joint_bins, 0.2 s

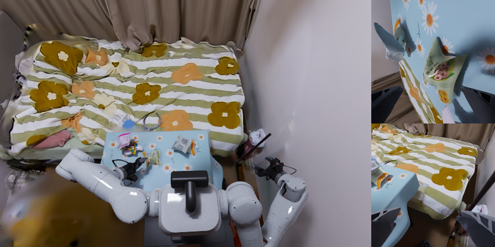R joints -131 -75 151 -121 10 29 72, 250 -413 241, 75 31 -58, 37 -93 -2, 79. L joints -12 -33 94 -103 22 16 47, 313 258 87, 58 -58 -57, -22 56 -80, 78. Camera -113 29 1383, 47 -3 -88, -3 -100 2

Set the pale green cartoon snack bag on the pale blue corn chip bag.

128 128 128 128 128 128 128 255 132 126 127 135 133 128 133 255
